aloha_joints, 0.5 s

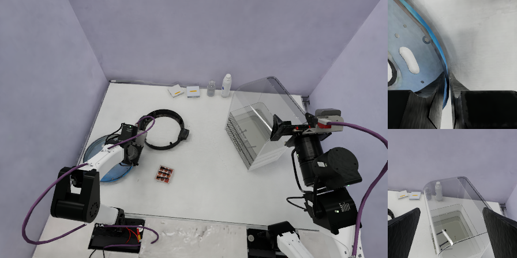R joints 19 47 70 -17 11 -3, 278 -246 452, 99 12 10, 12 -99 5, 86. L joints -5 86 45 -30 -4 8, 272 303 19, 32 5 -94, -17 -98 -11, 6. Camera -83 4 943, 52 4 -86, 8 -100 1
[-0.080, 1.505, 0.783, -0.518, -0.063, 0.137, 0.07, 0.327, 0.813, 1.217, -0.304, 0.183, -0.053, 1.00]

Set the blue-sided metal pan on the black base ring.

[-0.087, 1.429, 0.921, -0.723, -0.074, 0.133, 0.00, 0.327, 0.813, 1.217, -0.304, 0.183, -0.053, 1.00]
